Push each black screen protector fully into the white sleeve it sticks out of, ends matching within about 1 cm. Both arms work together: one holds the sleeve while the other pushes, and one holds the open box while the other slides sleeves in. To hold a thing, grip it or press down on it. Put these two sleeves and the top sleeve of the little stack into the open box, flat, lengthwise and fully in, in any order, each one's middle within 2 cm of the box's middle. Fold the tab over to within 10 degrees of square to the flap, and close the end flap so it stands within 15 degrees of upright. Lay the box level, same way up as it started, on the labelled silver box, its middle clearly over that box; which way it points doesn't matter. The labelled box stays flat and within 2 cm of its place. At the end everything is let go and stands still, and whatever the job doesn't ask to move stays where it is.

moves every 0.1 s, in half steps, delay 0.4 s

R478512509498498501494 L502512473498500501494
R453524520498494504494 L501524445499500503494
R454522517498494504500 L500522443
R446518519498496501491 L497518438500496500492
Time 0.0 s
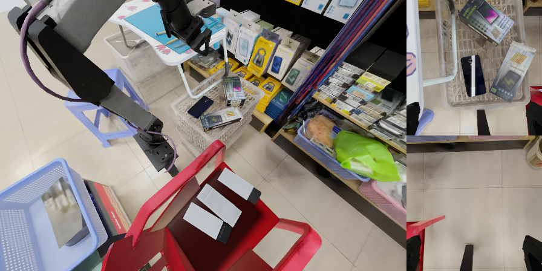C561 R641574203532592524561499421090 L497572373535590527565498424090

R444520521498498501491 L495518439500492500492
R432530526497496502495 L495532428498490504500
R451520516 L497524446497490502500
R455520514498502501492 L493522448498488501492
R451522516498502501492 L491526444499486503492
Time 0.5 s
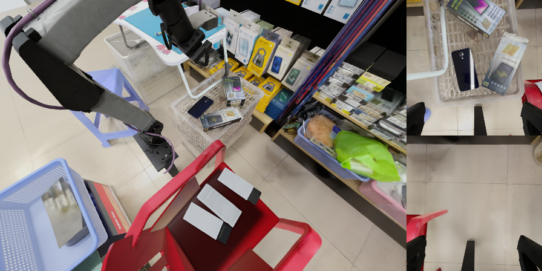C561 R633579207529593523565499424078 L498576364534591525562498422078

R437530523498498504495 L494534426498490504500
R453520515 L492522449499488503500
R457520515498504501491 L487524454498484504492
R452522518498504501492 L487530449499482506492
R437532523497500502500 L487538430497486507495
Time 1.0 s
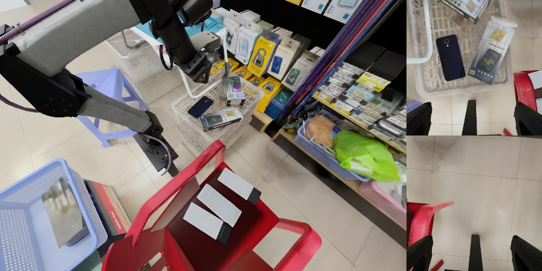C561 R621585212524595522570498429068 L499582349533592523561498421069

R455522514 L484528451499486506500
R459520514498506501491 L482526457500482504492
R455522519498504501491 L482528452500480504492
R441530523497500502495 L485536434500486507500
R456526516 L482528457500484507500
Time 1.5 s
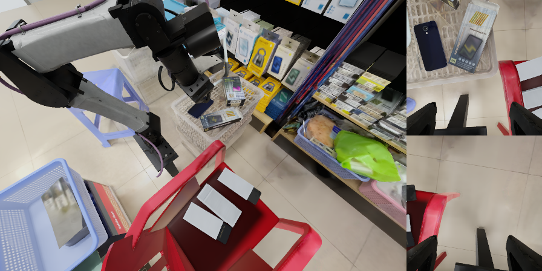C561 R608591218520596520575498434060 L501588334532593521559497420061

R460526515497504502492 L486528462503480508492
R456528520497504502492 L485532457503480508492
R440536525495500503495 L485538439503486508500
R457530518 L485530460504484507500
R458528519497504502491 L488528462503482505492
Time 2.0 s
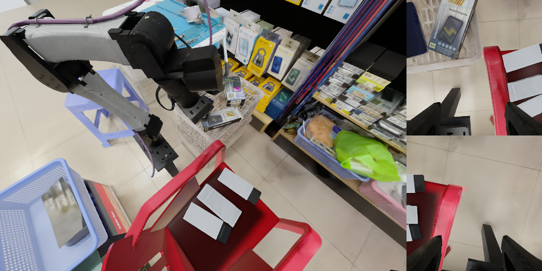C561 R598596222517597519577499436050 L501593321531593519561496421051

R454528521498502501491 L492528458504484502492
R439536526496498500495 L493536440505488504500
R457530518 L495528458505488504500
R460528518496502500492 L496528460504486502492
R456528520497502502492 L497528454504486502492
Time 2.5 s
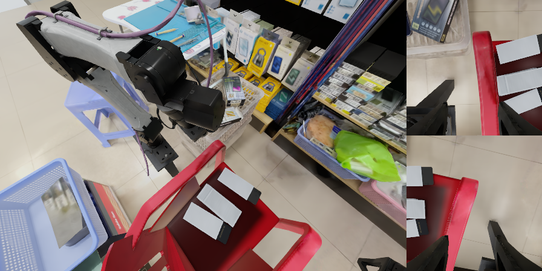C561 R587602227514598517579500439038 L500599309527595518563497422040

R440536525495498503495 L497532438502490503500
R455528519 L497524454504492502500
R454526521497500502491 L501520452501490502492
R448526523498498504492 L500518443498490501492
R433534528496496505495 L500524429499492503495
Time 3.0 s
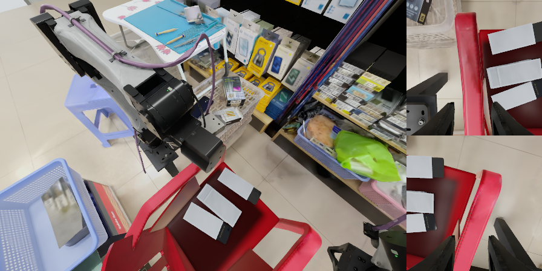C561 R576609231511598515582500443028 L500605296524595518564498423030

R448522523 L499520446499492503500
R448518526499498506492 L499518446499492503492
R444518531500498507492 L499520442498492504492
R430526535497494507495 L499526427498494504500
R445522525499496506500 L497522446500496504500
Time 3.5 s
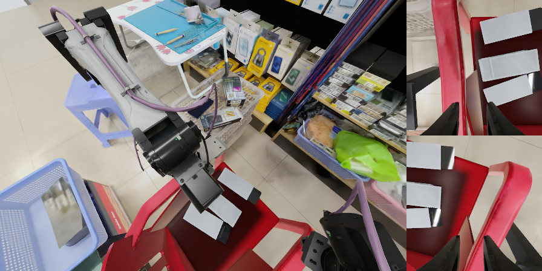C561 R565617235509599511585498447020 L500612283522596519565500424022

R449526520499496506495 L496526448500494504494
R449532520500496507500 L495530447500494504494
R439546519495494508500 L496540434499494506500
R453536515496496505500 L494530452501496506500
R457538510497496507500 L493536459500494504500
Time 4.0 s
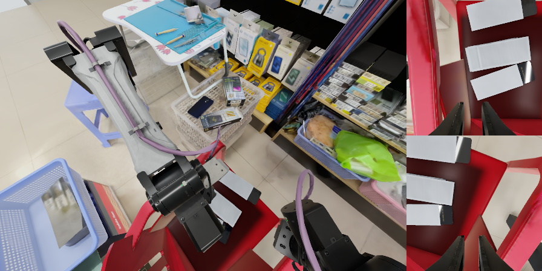C561 R555623240506599509587499450010 L501618270521596517566499425013

R459542509500496507500 L493544459500494504500
R454558505497494507500 L493558450501496506500
R461578494493492504494 L491572451500496507500
R467586485490492504494 L490576457500496507500
R475582483492494505500 L491574463499496506500
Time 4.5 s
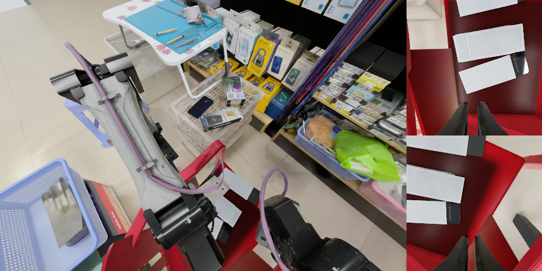C561 R547631243503600507588501453005 L501625259519597515568498426008

R479580482494494506500 L487580472501496506492
R483580480496494505500 L487586480501496506492
R486578478495492503500 L485586488501496506500
R485582476495492503500 L483592496501498506500
R485582476496492505500 L482596502504498507500
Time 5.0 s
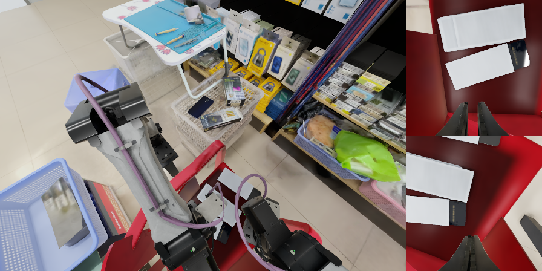C561 R541646242500600505590502457000 L501640250517598513568498427004

R488580477496492505500 L482592502504498507500
R488578477496492505500 L480592503504498507500
R487574480496490505500 L482586504503498505500
R487566480497490502500 L483578506503498505500
R488556481497490502500 L484566508504498507500
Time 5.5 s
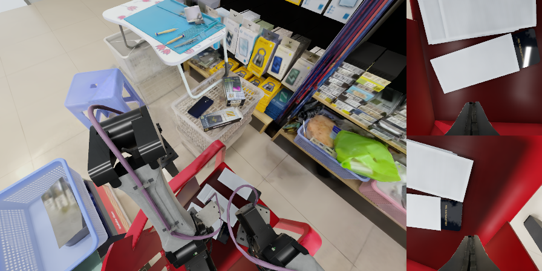C561 R539662237498600502592502460000 L500656245515598511569498427000

R492544484497492502500 L485556510504498507500
R495538484497494502500 L484548512506498506500
R497534483496494500500 L483540515508498505500
R500530481494494499500 L483536518509498506500
R499526479494494499500 L481532519509498506500
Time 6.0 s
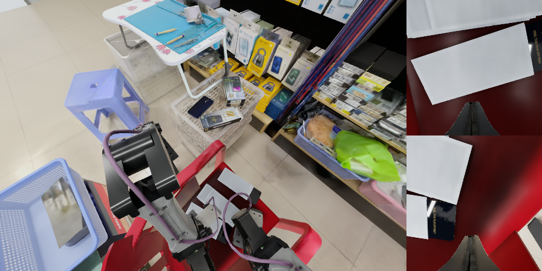C561 R538674234496600500593504463000 L499670243514599509569497428000

R501526478494494499500 L482532521509498506500
R502526477492494498500 L482530521509498506500
R502526477492494498500 L482532521511498507500
R503522479492494498500 L482528523511498507500
R503516482493494497500 L483522522511500507500
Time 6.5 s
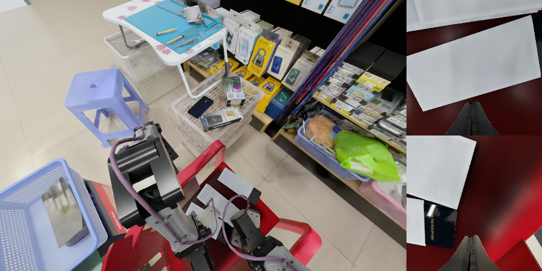C561 R537679234494600501593506464000 L498676242513599507569496428000

R503512482493494497500 L486512518510500505500
R504510481493496497500 L487510517509500504500
R504510481493496497500 L486510518510500505500
R506510480492496495500 L487510520510500505500
R506510482492496495500 L488508519510500505500
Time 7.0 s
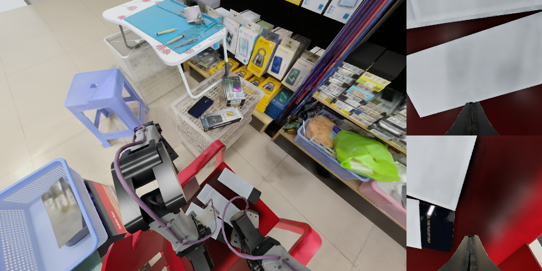C561 R537681234493600501593506464000 L498679243513599507570496428000

R507506484493496497500 L490504518508498505500
R504502491 L493500511507498503500
L496500505
hold
hold
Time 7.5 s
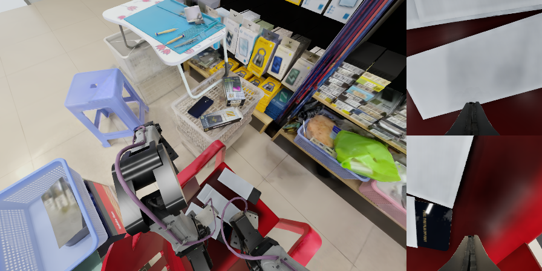C561 R537683232495600498594504466000 L497680244511599510570499428000

hold
hold
hold
hold
R494512506 L489510502
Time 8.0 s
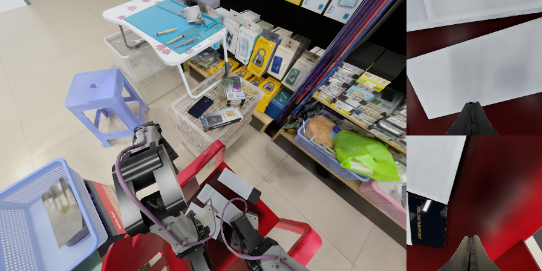C561 R537683231495600497594504467000 L496680245510599512570501429000

R487524510499502498500 L479520504503502501500
R482534513 L472528504506502501500
R479534515 L470532505506502501500
R484524512500504500500 L479524501
R487520513 L488518496502498499500
R488518515 L493514493
R489518512500504500500 L495514492
R489518509 L494514494500498500500
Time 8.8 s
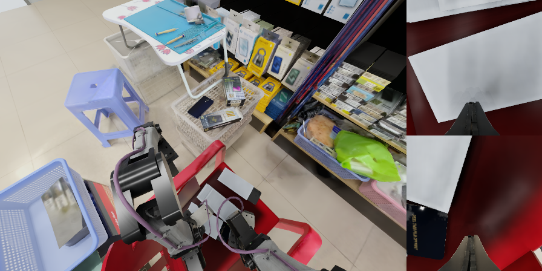C561 R536688231496600495595502468000 L491684246509598516569506428000

R491516508 L499516494
R495518503499504498500 L500518493
R495514503 L501512494
R494510506 L501510494
R494508506 L501510494
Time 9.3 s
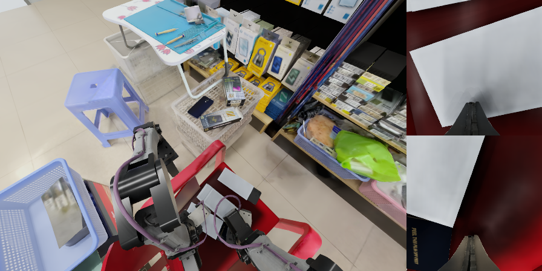C561 R534691233497600494595501467000 L489688246508598518569507428000

R494508506 L501510494
R494508506 L501510494
R494508506 L501508494
R496508505 L501508494
R497508502 L501508494
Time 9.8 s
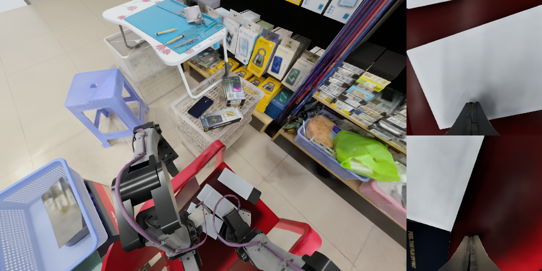C561 R534692232498600493594500467000 L489688246508598519570508429000

R497508502 L501508494
R497508502 L501506494
R497508502 L501506494
R497508502 L501506494
R497508502 L501506494
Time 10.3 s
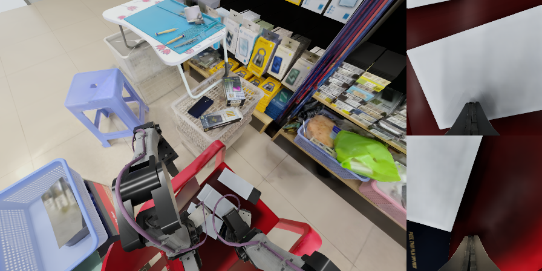C561 R534692232498600492594499466000 L489688246508598519570508429000

R497508502 L501506494
R497508502 L501506494
R497508502 L501506494
R494502501 L501506494
R490496504 L501506494
R482496504 L501506494
R473494505 L501506494
R467494507 L501506494
R467494504 L501506494
R471496502 L501506494
R474496500 L501506494
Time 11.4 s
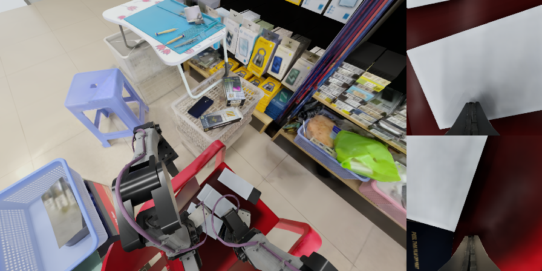C561 R533692233498600493594499466000 L489688246508598519570508429000

R476496499 L501504494
R476496499 L501504494
R477496498495502496500 L501504494
R481496496495502496500 L501504494
R485496495 L501504494
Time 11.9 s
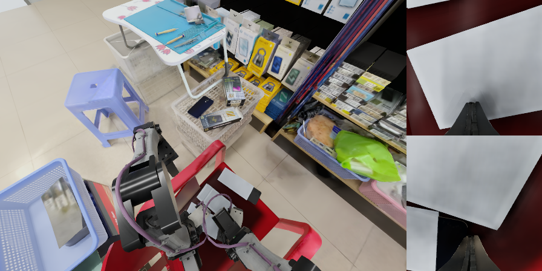C561 R525692235497600495594502467000 L489689246508598519570508429000

R491496494 L501504494
R491496494 L501504494
R488496496 L501504494
R486496497 L501504494
R489496497 L501504494
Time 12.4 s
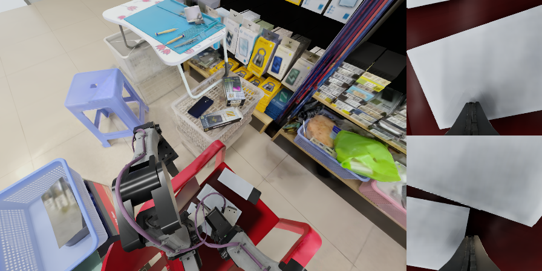C561 R520692236497600495594501467000 L489689246508598519570508429000

R489496497 L501504494
R489496497 L501504494
R490496499 L501504494
R490496499 L500504496
R490496499 L501504494
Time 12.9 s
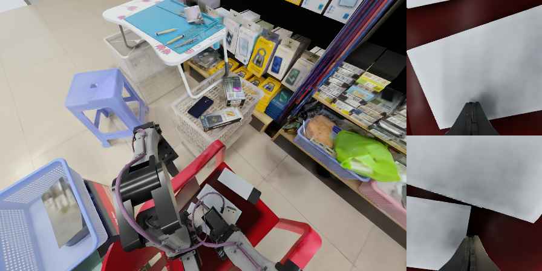C561 R520692235500600494594498466000 L489689246508598519570508429000

R491496501 L501504494
R491496501 L501504494
R490496504 L501504494
R493496504 L501504494
R494496506 L501504494
R497496507 L501504494
R497496507 L501504494
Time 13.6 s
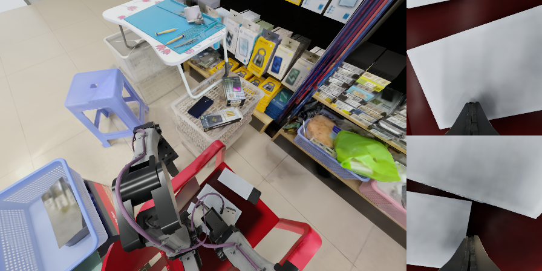C561 R519692234500600493594497466000 L489689246508598519570508429000

R497496507 L501504494
R497498507 L500504496
R499498506 L501504494
R499498506 L501504494
R499498506 L501504494
R499498506 L501504494
R499498506 L501504494
R499498506 L501504494
R511492498 L499498498
R524486490 L500492500
R533468484 L498472501
R538448478 L500452500
R550450497499496498500 L522450512
R563462515496492498500 L544452522496498498500
R581484527494490494500 L566454534495496496500
